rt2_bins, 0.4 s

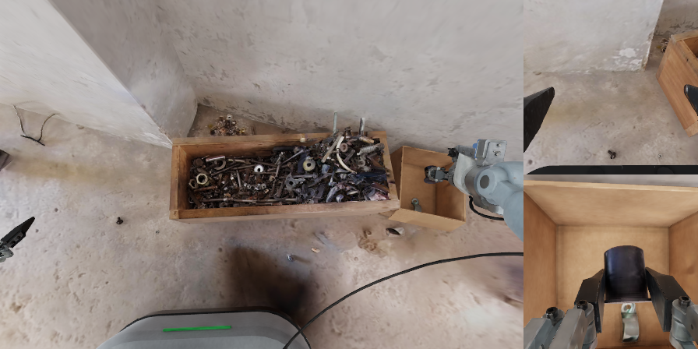R 410 -702 146, 33 -19 -92, -20 -97 13, 34. L 308 324 398, 80 -22 -56, -27 -96 0, 101. Camera 227 -158 868, 27 -1 -96, -5 -100 0

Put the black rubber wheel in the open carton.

0 136 125 80 128 128 128 255 128 128 128 128 128 128 0
